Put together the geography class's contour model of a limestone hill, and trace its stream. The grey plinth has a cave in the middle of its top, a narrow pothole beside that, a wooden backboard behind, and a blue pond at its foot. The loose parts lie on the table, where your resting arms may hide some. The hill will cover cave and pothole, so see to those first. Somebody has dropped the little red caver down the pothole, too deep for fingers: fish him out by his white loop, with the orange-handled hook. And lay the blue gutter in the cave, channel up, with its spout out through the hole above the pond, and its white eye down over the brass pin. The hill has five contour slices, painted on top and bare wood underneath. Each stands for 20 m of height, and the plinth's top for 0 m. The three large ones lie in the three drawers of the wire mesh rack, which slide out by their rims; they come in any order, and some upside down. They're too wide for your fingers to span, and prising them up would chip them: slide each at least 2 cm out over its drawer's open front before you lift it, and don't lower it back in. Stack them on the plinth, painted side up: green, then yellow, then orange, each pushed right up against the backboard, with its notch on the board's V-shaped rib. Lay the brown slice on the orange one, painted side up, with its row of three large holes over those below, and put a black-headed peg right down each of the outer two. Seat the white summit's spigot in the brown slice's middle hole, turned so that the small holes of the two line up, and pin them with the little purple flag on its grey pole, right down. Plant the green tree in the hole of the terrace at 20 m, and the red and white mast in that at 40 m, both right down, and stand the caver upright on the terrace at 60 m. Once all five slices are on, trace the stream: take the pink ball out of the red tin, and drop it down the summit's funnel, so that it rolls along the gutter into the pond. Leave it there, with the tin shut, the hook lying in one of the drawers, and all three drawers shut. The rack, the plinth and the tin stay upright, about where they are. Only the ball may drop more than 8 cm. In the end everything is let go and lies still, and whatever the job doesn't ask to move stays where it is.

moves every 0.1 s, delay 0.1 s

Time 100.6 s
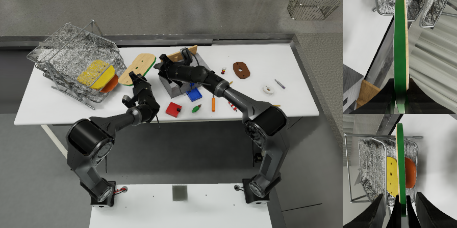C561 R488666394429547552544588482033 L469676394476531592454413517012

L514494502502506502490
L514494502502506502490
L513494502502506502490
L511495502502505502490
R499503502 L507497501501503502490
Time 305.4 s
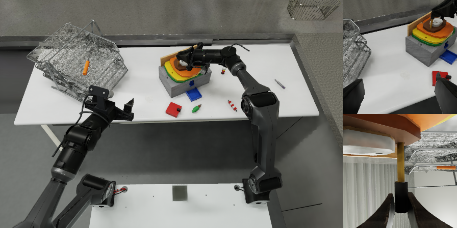C561 R510674421414535536461500408014 L459653351525547585596502471084

R499502500
hold
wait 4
R498505500
R498509500
R498512500
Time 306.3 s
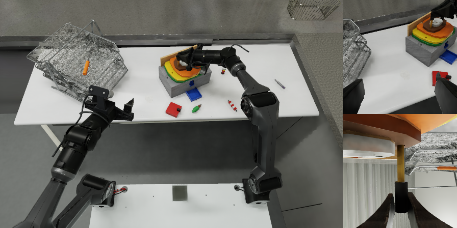C561 R509675422414535537461500408014 L459653351525547585596502471084

R499513500
R498512500
R498512500
R498512500
R499510499
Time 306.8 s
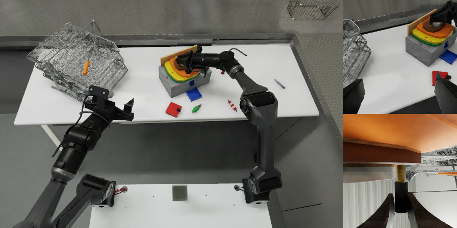C561 R509681422414535537460500408014 L459653351525547585596502471084

R499508499501499500490
R498507499
R498507499
R498507499
R499505499
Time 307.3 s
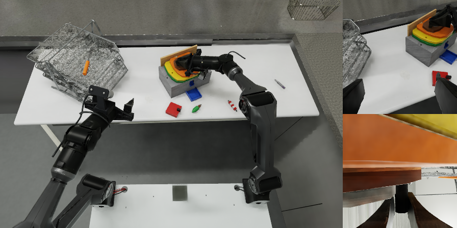C561 R509684422414535537460500408014 L459653351525547585596502471084

R499504499
R499504499
R499504500
R499504500
R499503499
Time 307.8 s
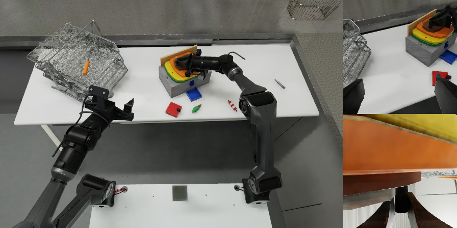C561 R509684422414535537460500408014 L459653351525547585596502471084

R499502499
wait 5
R499501500500499500514
R499501500500499500507
hold
hold
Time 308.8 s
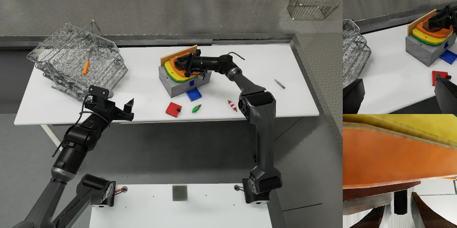C561 R509685422414534537461501408021 L459653351525547585596502471084

hold
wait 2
R502494499
R504487499
R504481499
R504475498
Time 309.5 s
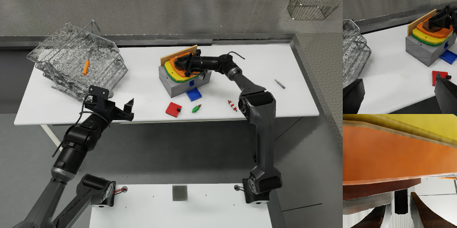C561 R509685422414535536461499408020 L459653351525547585596502471084

R505465498
R505454497504501500500
R504459498504501501500
R503469499504501501500
R502479500503500501500
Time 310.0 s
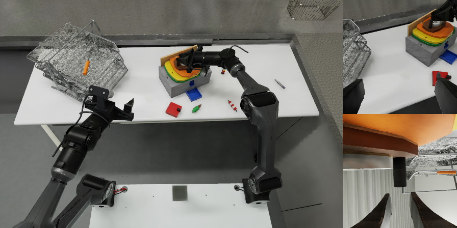C561 R510678421414537536461498408020 L459653351525547585596502471084

R502483500503500501500
R502483501504501501500
R503484501504501501500
R502486501503501501500
R502490502
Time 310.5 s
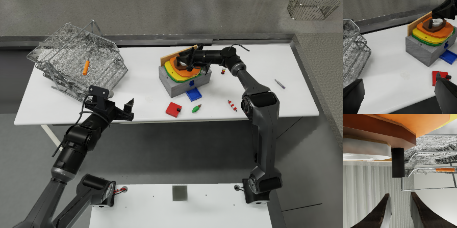C561 R510675421414536536461499408020 L459653351525547585596502471084

R501494502
R500497501
R500498501
hold
hold
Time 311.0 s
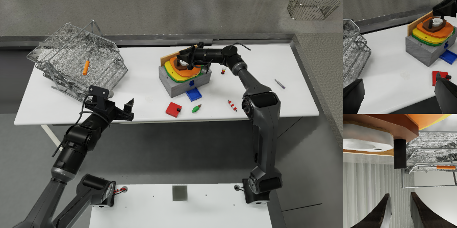C561 R510673421414535537461500408020 L459653351525547585596502471084

hold
R501497493504504494508
R502494484507507488508
R502496478510508484514
R502501476511508482510
R502509476512507480514
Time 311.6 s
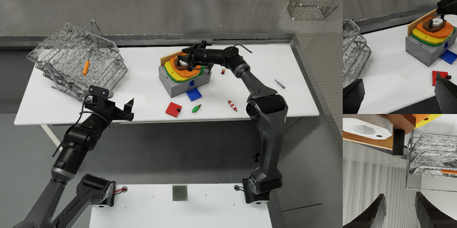C561 R512669417421540546454512412035 L459653351525547585596502471084

R504515477512507479510
R506519479513507478514
R506522479513506477510
R507524480514504476514
R507526480514503476510
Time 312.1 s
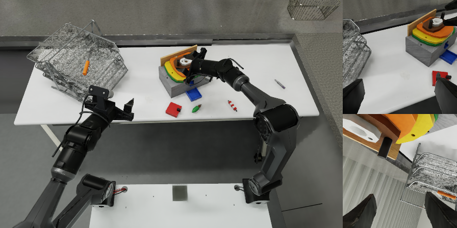C561 R513671405436549559453537420058 L459653351525547585596502471084

R508528481515501476514
R508528482516500475510
R508529483517499474510
R508530484517498474506
R507531484517497474500
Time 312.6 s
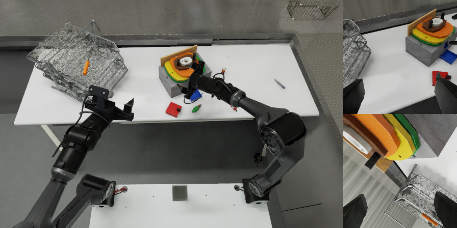C561 R515679395449553568465559428078 L459653351525547585596502471084

R507531484518495474500
R506533484518494473500
R505534485518492474500
R504533487517491475500
R502531489516491477500
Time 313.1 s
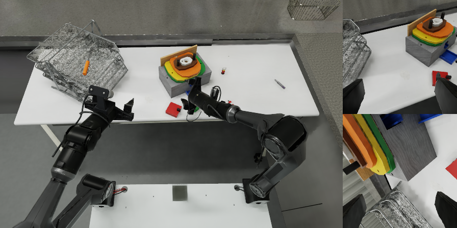C561 R518691385460554574486576437079 L459653351525547585596502471084

R500528492515491479500
R499526494513491481500
R499523496511491484500
R498520498510492486500
R497517499510492487500
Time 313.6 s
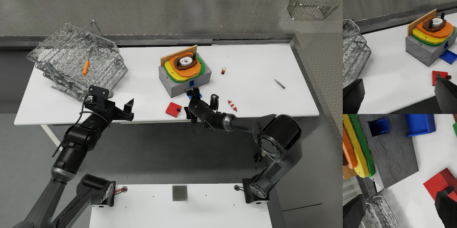C561 R520699380464554576503582443079 L459653351525547585596502471084

R496515499510492488500
R496514499510492488500
R496514499509492489500
R496514499509492489500
R496512500509492490500
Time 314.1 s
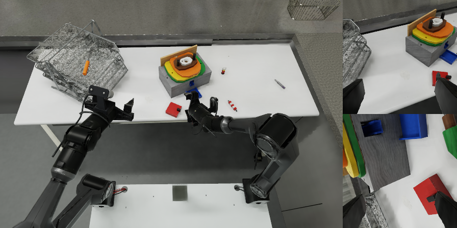C561 R520703379465554576510583445079 L459653351525547585596502471084

R495509501509493491500
R495506501508493492500
R494506501508493492500
R495506502507494493500
R495506502507494493500
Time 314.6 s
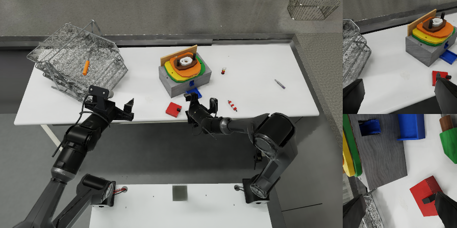C561 R520704378466554577513584447079 L459653351525547585596502471084

R496503502507495494500
R496499502506496496500
R497497502504497498500
R498498501
hold
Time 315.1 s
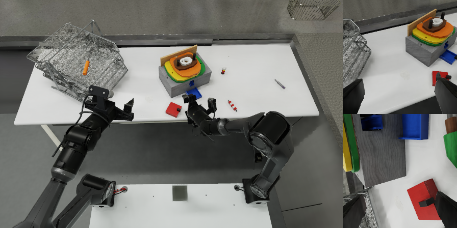C561 R519706379465552578521586452079 L459653351525547585596502471084

hold
hold
hold
R498505502
R496510503
R493513504
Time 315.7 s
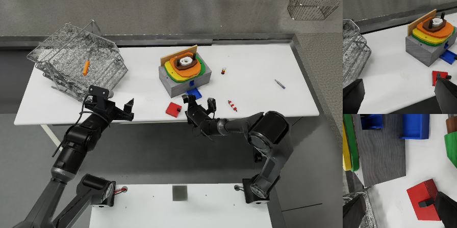C561 R519707379465552578521585453079 L459653351525547585596502471084

R491511505
R489509507
R488509507
R491504505
R494499504
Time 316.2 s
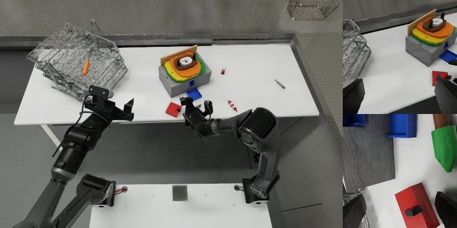C561 R517714380466553577522585452079 L459653351525547585596502471084

R496495503
R496494503
R496494503
R496494503
R497495502
